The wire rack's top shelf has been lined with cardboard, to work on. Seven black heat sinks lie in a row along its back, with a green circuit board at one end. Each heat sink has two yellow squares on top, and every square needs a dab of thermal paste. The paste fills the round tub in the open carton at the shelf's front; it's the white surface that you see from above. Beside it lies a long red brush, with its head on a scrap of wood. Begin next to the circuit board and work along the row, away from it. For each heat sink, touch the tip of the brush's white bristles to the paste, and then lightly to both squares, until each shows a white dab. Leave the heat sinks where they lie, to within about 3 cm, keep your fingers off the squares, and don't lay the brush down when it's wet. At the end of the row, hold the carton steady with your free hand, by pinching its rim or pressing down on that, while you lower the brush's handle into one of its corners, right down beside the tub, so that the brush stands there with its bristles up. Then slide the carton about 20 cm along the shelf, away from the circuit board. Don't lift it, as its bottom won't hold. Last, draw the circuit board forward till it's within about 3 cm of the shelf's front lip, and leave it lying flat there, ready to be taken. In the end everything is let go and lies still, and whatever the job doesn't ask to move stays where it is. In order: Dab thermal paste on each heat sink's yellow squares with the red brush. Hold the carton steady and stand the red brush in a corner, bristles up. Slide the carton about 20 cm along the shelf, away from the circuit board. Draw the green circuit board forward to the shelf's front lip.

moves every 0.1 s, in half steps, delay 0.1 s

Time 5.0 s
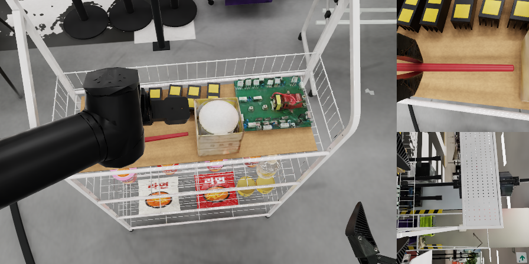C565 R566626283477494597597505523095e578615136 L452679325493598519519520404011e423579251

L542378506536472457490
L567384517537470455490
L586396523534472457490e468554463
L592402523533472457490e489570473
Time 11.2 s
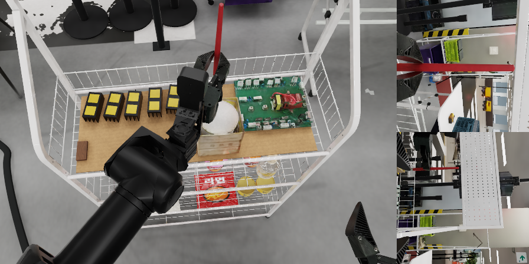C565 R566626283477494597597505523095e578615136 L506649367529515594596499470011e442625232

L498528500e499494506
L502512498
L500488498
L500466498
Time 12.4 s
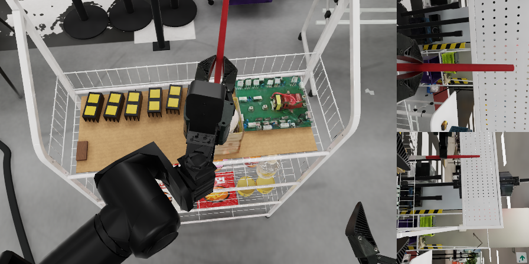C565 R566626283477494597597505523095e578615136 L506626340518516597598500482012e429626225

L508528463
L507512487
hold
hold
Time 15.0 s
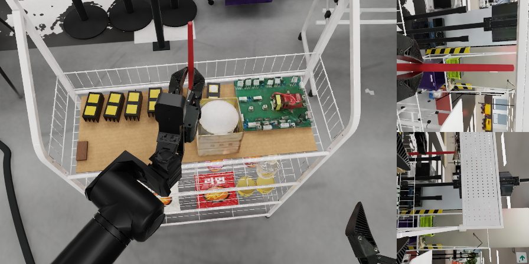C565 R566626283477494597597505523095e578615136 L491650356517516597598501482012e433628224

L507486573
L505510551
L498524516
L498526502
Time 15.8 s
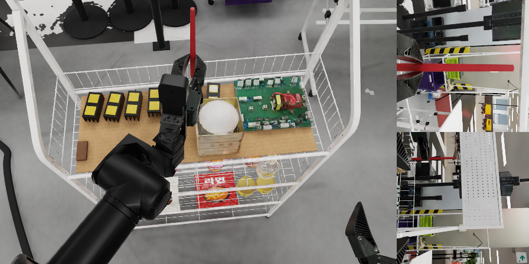C565 R566626283477494597597505523095e578615136 L491651365517516597598501482012e437627229

L519398468
L536388443
L542390426
L554428403
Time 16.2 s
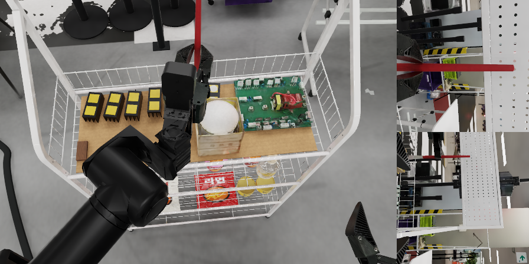C565 R566626283477494597597505523095e578615136 L496630354516516597599501483012e431626226

L560464387
L552512405
L541532432
L518528466e509520475
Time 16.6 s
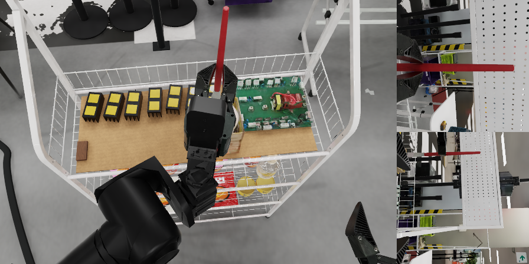C565 R566626283477494597597505523095e578615136 L505627338517515597598501483012e429628221

L509510487e509510489
hold
hold
hold
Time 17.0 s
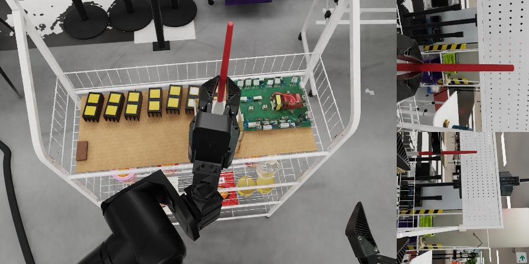C565 R566626283477494597597505523095e578615136 L506630335517515597598501482012e430631218

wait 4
L500512500
L500522500
L500522498
L500514498
L500490500
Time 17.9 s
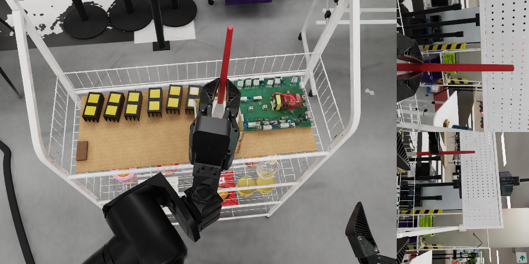C565 R566626283477494597597505523095e578615136 L506631335517515597598500482012e430631218

L500470500
L472462523500498498490
L441462546500496498490
L413484564500492502490
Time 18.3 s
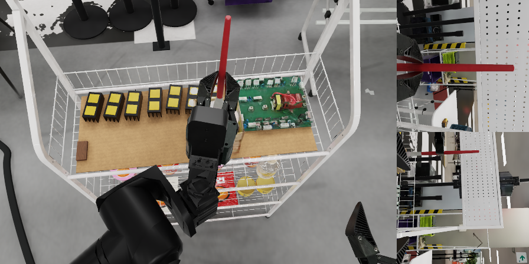C565 R566626283477494597597505523095e578615136 L502626339517516597599499483012e428629220

L404496571502490500490
L407530567500490500490
L415554562500490502490
L435584546498492502490e515514489
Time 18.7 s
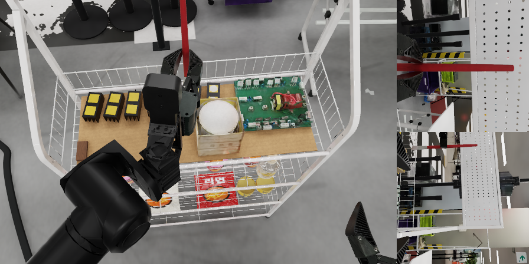C565 R566626283477494597597505523095e578615136 L484630352512515598599500488012e426627221

L453598531498492500490e526522485
L475596513
L485580507
L496554502
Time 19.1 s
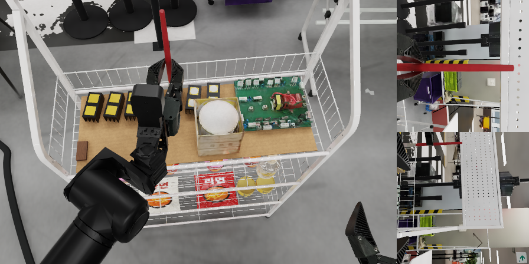C565 R566626283477494597597505523095e578615136 L478647357508515599600500492012e429630219

L498540500
L500522500
L500514500
L500492502
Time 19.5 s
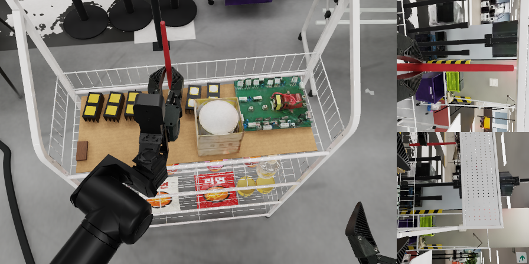C565 R566626283477494597597505523095e578615136 L478651357508515598600500492012e431631219

L500476504
L504478539
L504486575
L501510552
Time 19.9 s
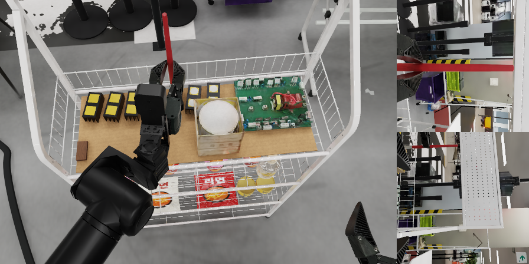C565 R566626283477494597597505523095e578615136 L480649364509516598600499491012e433629222

L494526516
L496528500
L500516498
L500488500
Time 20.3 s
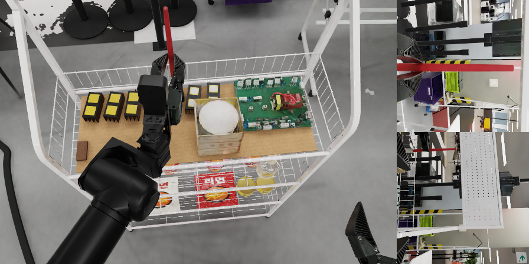C565 R566626283477494597597505523095e578615136 L479651366508515599600500492012e436628226

L500466500
L511434487
L523414474502502500490
L545406456504508500490
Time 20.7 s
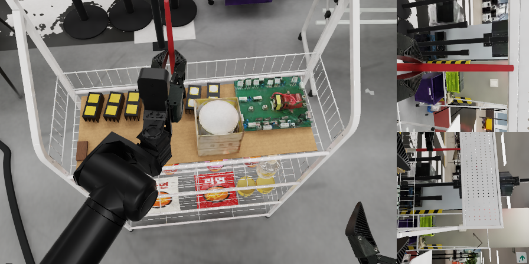C565 R566626283477494597597505523095e578615136 L480644364508517598600500492012e433628225

L550406445502508500490
L563426430502506498490
L570442423502506498490
L579478414498508500490
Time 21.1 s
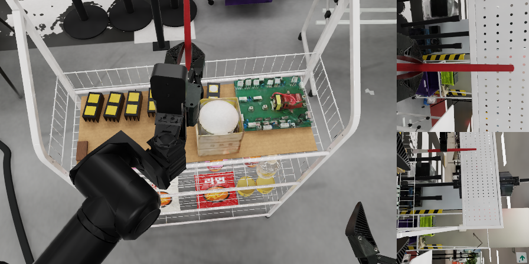C565 R566626283477494597597505523095e578615136 L493626349512516598599500487012e430628223

L581490412500508500490
L565520432500508500490
L545536454
L518528478
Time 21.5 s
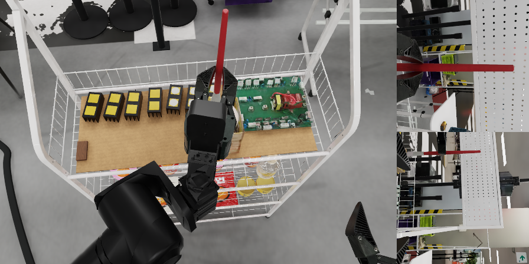C565 R566626283477494597597505523095e578615136 L505627337516515597599500483012e432631219

L507512491
hold
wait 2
L500510500
L500520500
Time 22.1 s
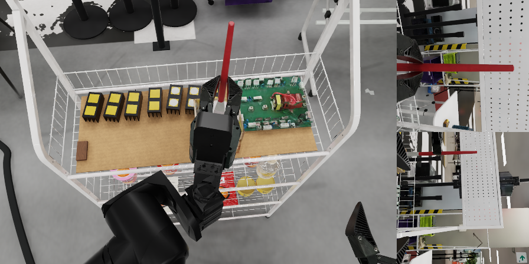C565 R566626283477494597597505523095e578615136 L507629335517515597599500483012e432632217

L500524500
L500516500
L500490500
L500470500
